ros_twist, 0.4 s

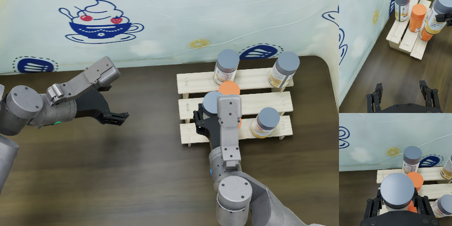R 461 -71 262, 87 0 -48, 0 -100 0, 51. L 489 143 271, 31 -59 -74, -89 -46 0, 72. Camera 134 50 1177, 33 -2 -94, -7 -100 0

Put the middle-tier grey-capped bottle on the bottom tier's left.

right_twist: {linear: {x: 0.003, y: 0.044, z: -0.135}, angular: {x: 0.00, y: 0.01, z: 0.00}}
right_gripper: {position: 0.040}
left_twist: {linear: {x: 0.000, y: 0.000, z: 0.000}, angular: {x: 0.00, y: 0.00, z: 0.00}}
left_gripper: {position: 0.072}
